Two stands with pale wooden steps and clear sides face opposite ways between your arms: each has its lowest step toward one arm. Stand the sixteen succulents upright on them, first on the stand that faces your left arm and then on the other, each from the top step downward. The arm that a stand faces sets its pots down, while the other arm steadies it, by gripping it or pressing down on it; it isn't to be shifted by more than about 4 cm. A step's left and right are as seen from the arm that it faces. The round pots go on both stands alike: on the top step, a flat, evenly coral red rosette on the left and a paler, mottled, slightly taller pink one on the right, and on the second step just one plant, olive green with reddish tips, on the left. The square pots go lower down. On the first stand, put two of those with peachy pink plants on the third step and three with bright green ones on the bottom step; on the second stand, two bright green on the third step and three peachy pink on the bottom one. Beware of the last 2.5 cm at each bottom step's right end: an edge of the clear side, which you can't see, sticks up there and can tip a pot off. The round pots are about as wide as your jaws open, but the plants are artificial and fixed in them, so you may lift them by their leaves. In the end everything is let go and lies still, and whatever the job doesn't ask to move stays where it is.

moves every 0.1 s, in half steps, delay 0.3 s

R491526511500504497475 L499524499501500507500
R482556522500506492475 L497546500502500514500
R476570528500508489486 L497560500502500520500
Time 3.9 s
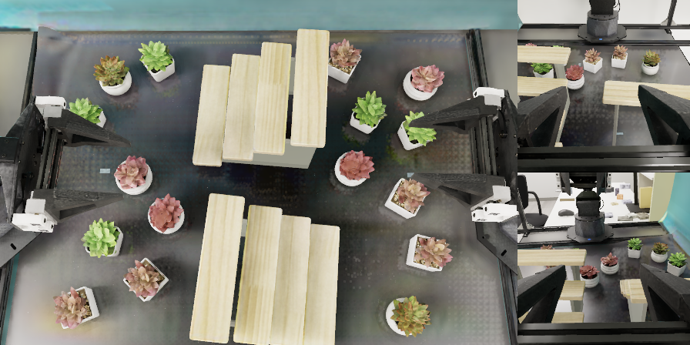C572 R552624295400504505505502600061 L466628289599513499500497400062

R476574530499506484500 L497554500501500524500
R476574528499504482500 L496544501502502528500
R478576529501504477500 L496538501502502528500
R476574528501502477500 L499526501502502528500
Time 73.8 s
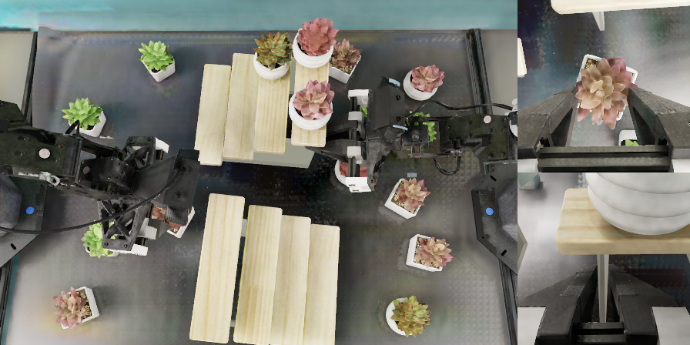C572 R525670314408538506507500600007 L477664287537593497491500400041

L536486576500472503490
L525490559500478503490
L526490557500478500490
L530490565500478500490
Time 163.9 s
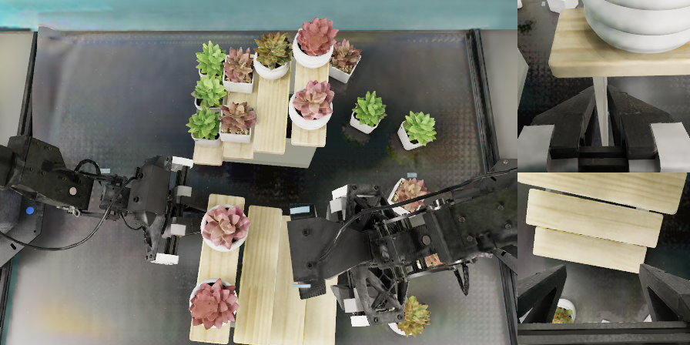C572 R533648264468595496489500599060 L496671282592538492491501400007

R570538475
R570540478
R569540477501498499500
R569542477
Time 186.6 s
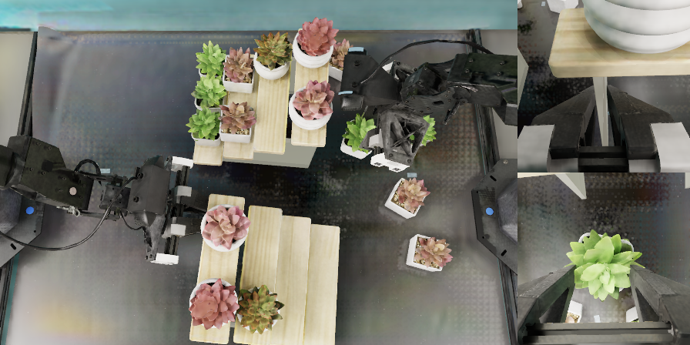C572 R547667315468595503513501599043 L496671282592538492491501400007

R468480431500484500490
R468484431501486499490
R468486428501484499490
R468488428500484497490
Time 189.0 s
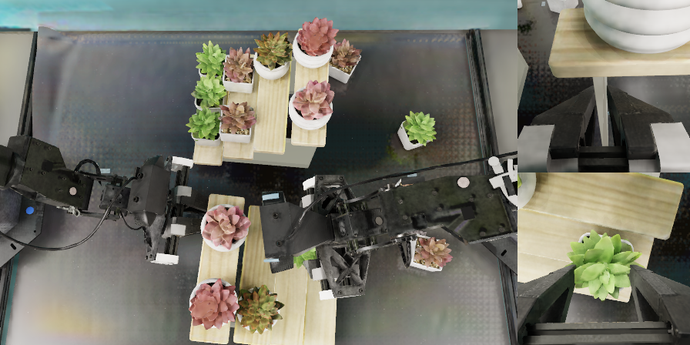C572 R523663272467594495487500599043 L496671282592538492491501400007

R503508503
R503508503
R503506503
R504506504
R503504503
R503504503
R501504501
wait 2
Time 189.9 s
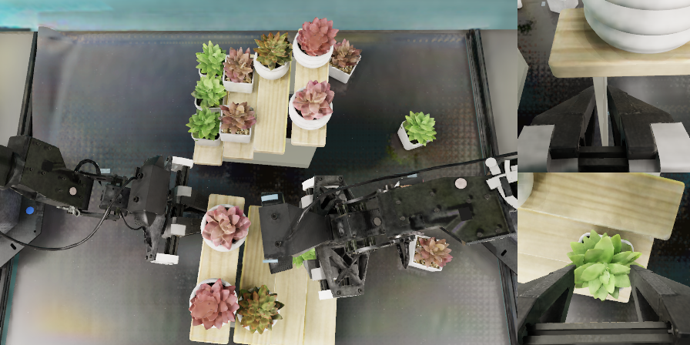C572 R523664272467594496487500599043 L496671282592538492491501400007

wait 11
R499504501
R494508505
R493506504500500500514
R497504506500500497509
R498500504500500500507
R497500503
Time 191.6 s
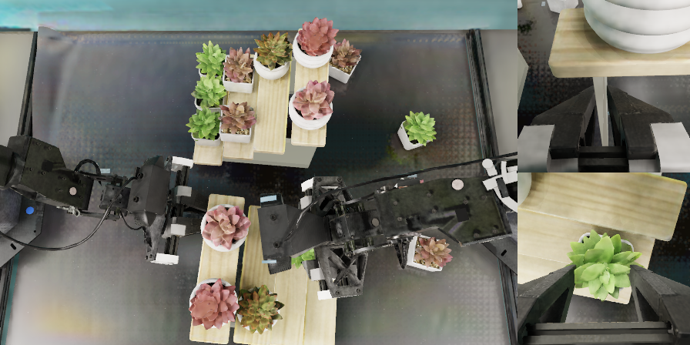C572 R523665272467594496487500599043 L496671282592538492491501400007

R494496500
hold
R503464503
R508434503
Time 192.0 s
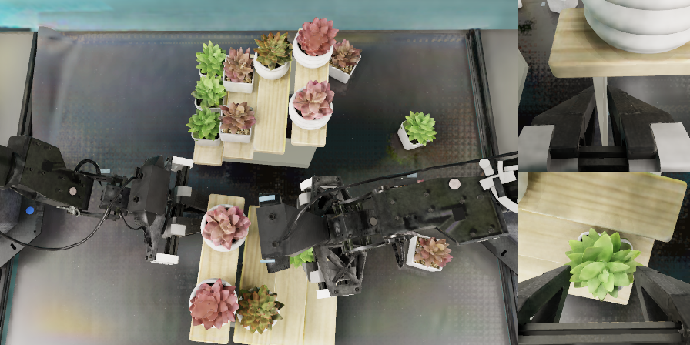C572 R523665272468595496487500599051 L496671282592538492491501400007

R526434522500498503500
R544452541498496504500
R536476535
R545496540500496500510
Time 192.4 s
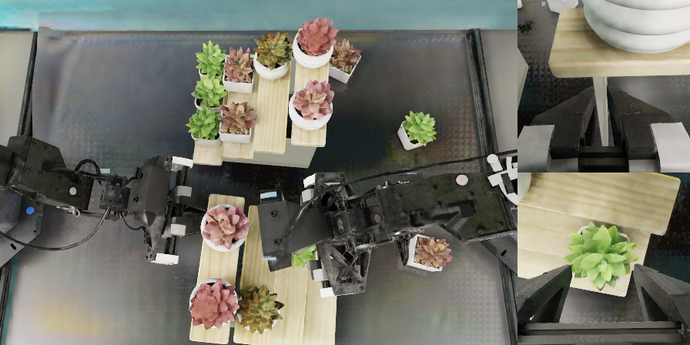C572 R525659273469595496486500599051 L496671282592538492491501400007

R555506544500492497510
R563506553500492500506
R548508543
R548510540499494499500
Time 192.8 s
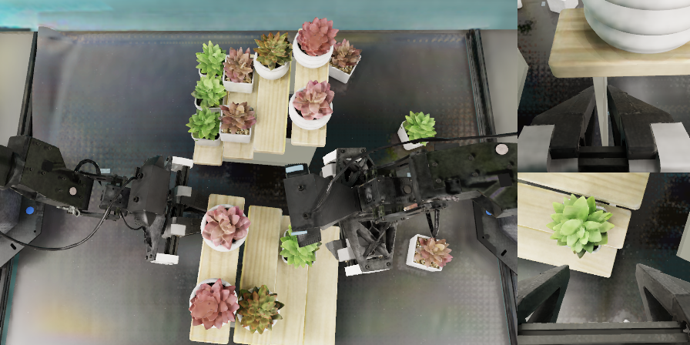C572 R532656280468595495481499598060 L496671282592538492491501400007

R554512543499490499500
R563514553499492499500
R548512543
R548514540499494499500
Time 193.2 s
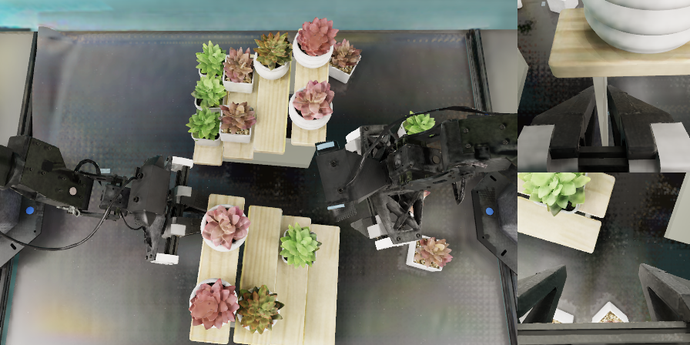C572 R541657289468594493476499597060 L496671282592538492491501400007

R555518541497490497500
R563522550497490497500
R548518537
R547518535497496497500
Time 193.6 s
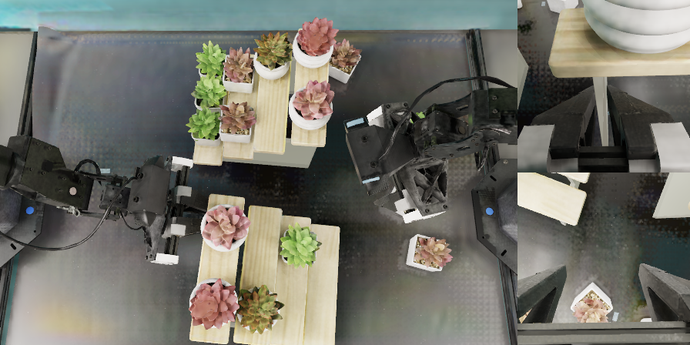C572 R549659297468594491470499595060 L496671282592538492491501400007

R554520537497492497500
R563522550497492497500
R547518535496494496500
R547520533496496496500
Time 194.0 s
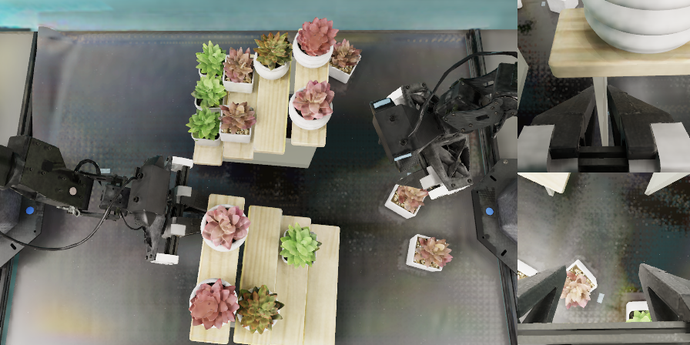C572 R558661305468594490465498594060 L496671282592538492491501400007

R551522534494492497500
R562524546494492497500
R546520534494498497500
R547522530494498497500
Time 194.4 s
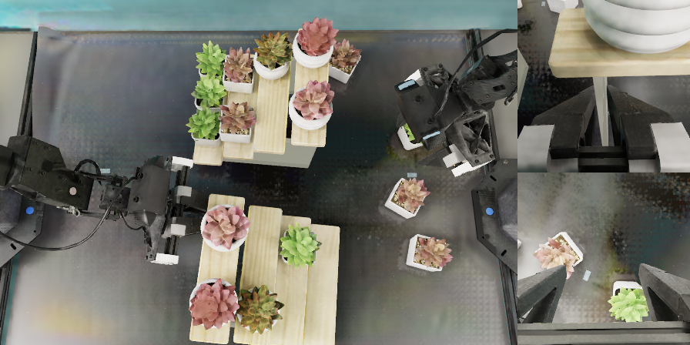C572 R566663313469594488459498591060 L496671282592538492491501400007

R550524533494492497500
R557526540494494497500
R546526528493498496500
R535524520492500497500
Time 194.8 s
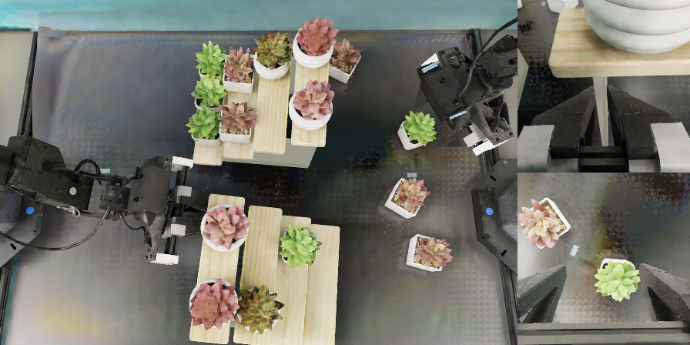C572 R575664321469594488455497589060 L496671282592538492491501400007

R529526514492498497500
R528526512492500497500
R522524509493502498500
R518520505493500498500
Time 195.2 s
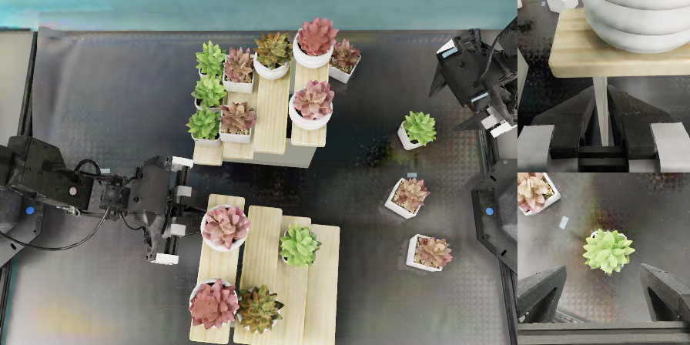C572 R581667328470595487453497588060 L496671282592538492491501400007

R516520502493500498500
R509520495493500498500
R500524489493500498500
R498526486493500498500
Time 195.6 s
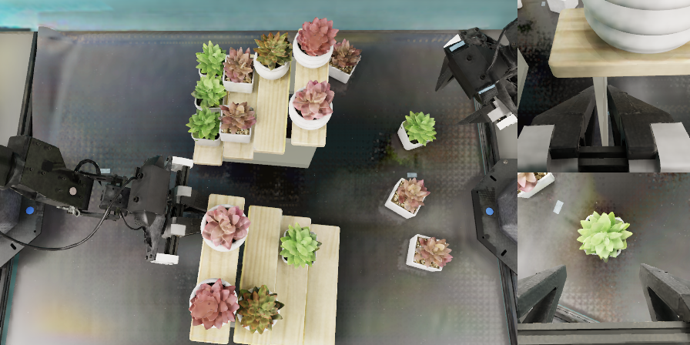C572 R585669331471595487453498588060 L496671282592538492491501400007

R495526486493500498500
R498520486493500498500
R498514486493498498500
R499510484493498498500
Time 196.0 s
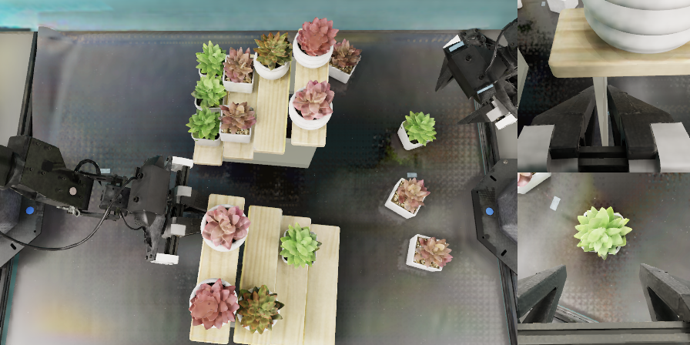C572 R585672331470595487454498589060 L496671282592538492491501400007

R499510484493498498500
R499510484493498498500
R499510484493498498500
R499508487
R500504494
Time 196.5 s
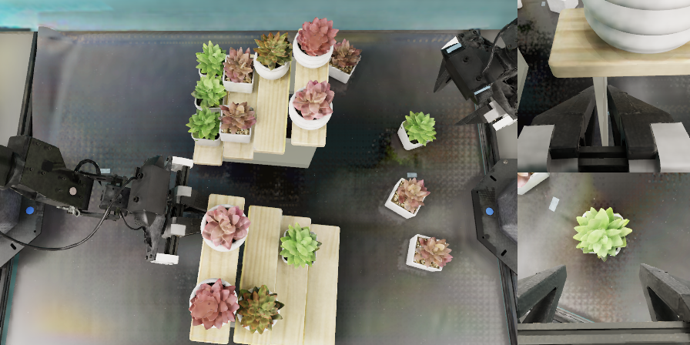C572 R585672331471595486454499589060 L496671282592538492491501400007

R500502497
hold
hold
hold
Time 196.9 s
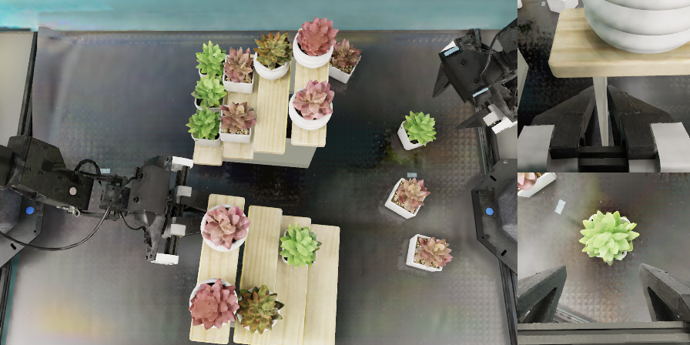C572 R585673330471594484453501588060 L496671282592538492491501400007

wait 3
R489530500
R477556499
R476558501
R480548499
R484542498
R489534497
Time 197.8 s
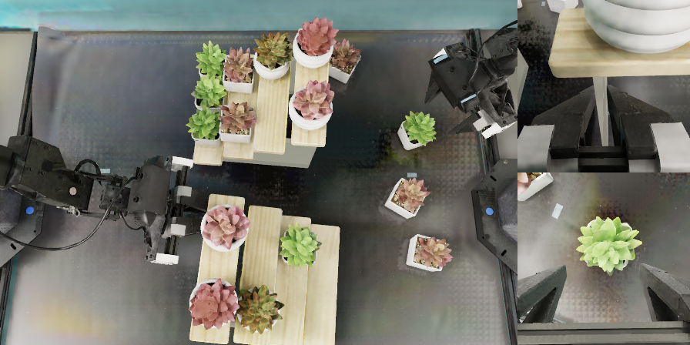C572 R582680329471594483453502588060 L496671282592538492491501400007

R490524498
R496514498503500500460
R499506499501500501460
R499500501501500501460
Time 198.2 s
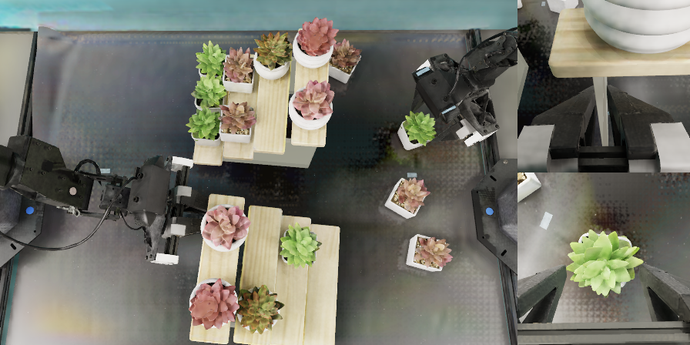C572 R579687329471594483453502588060 L496671282592538492491501400007

R500500500500500500460
R500500500500502500460
R500500503501502499460
R500486500
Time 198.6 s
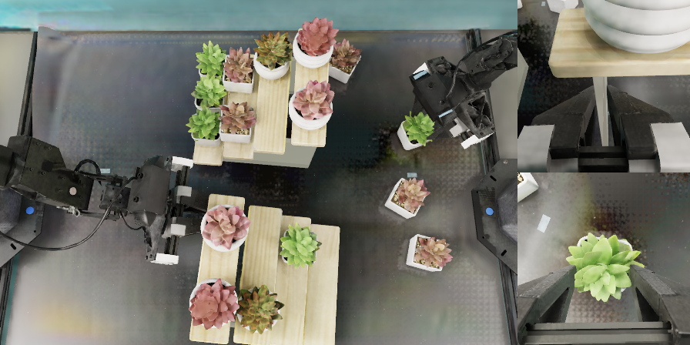C572 R579687329471594483453501588043 L496671282592538492491501400007

R500472500
R499436501
R496404507
R494424511
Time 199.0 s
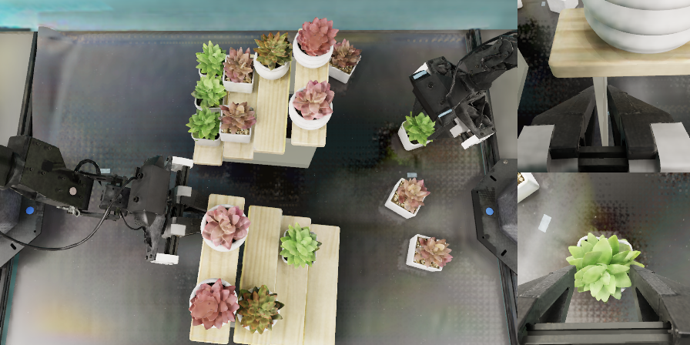C572 R580686328472594483453503588043 L496671282592538492491501400007

R495460510
R494482511
R494486511
R493486512
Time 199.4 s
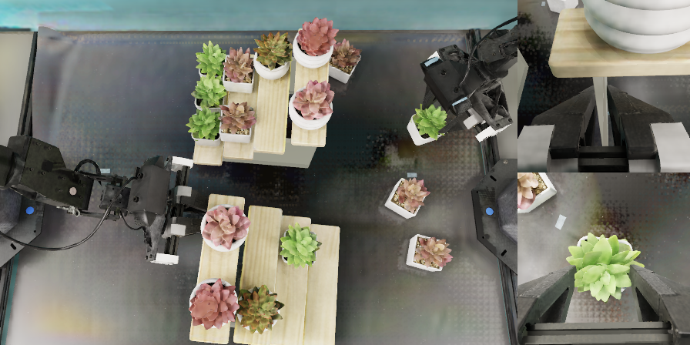C572 R580676327473595482453503588043 L496671282592538492491501400007

R493486512
R494490508
R498494504
hold
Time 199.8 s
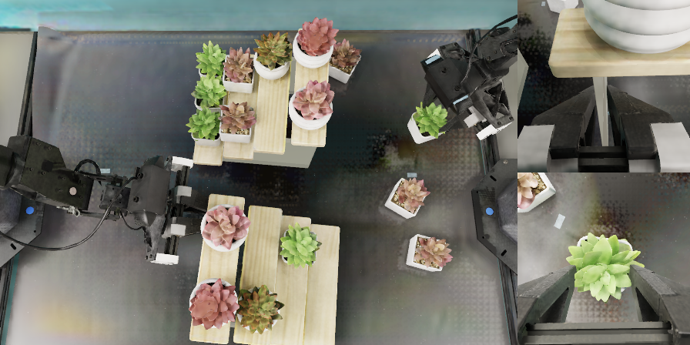C572 R580675328472595483453502588043 L496671282592538492491501400007

hold
hold
hold
hold
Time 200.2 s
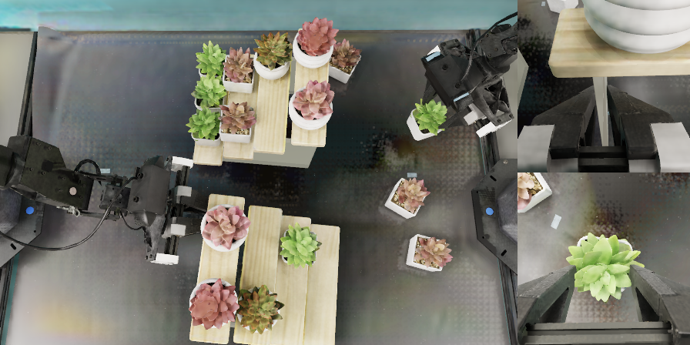C572 R579674329472595484453501588043 L496671282592538492491501400007

R485490475499502501490
R469480452500506500490
R461476435500504500490
R463478428500504500490
R466480428500506500490
R467482427499506499490
R478490447
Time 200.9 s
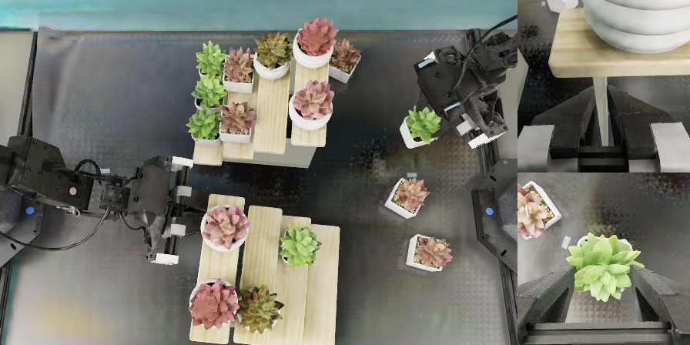C572 R573669321470594486458500591043 L496671282592538492491501400007

R476488448499504499490
R471482445501510499490
R460474436501508501490
R468480454
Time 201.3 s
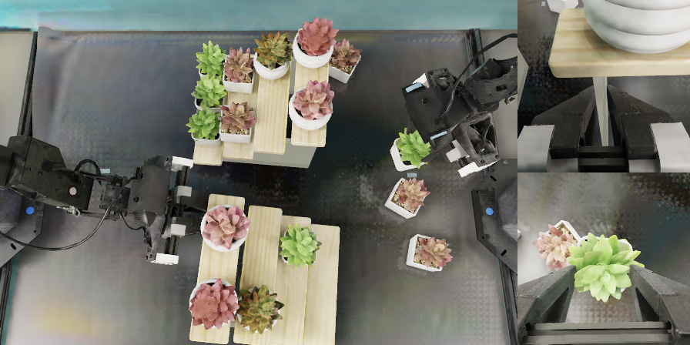C572 R568666310470595487463502593043 L496671282592538492491501400007

R467480456501504501490
R463476452503510500490
R454470436503508503490
R468482454
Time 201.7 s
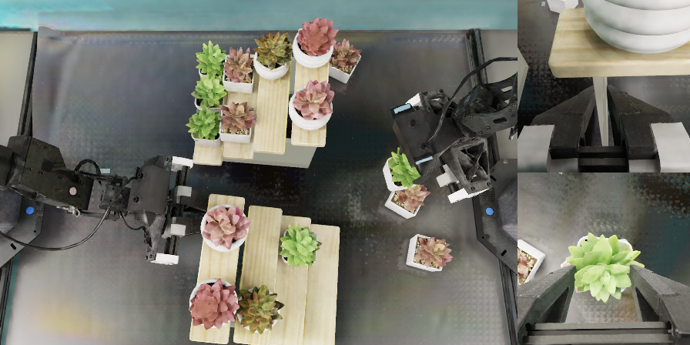C572 R562663301470595489469502595043 L496671282592538492491501400007

R467484456503504500490
R462482453503510500490
R454476436503508500490
R465484451
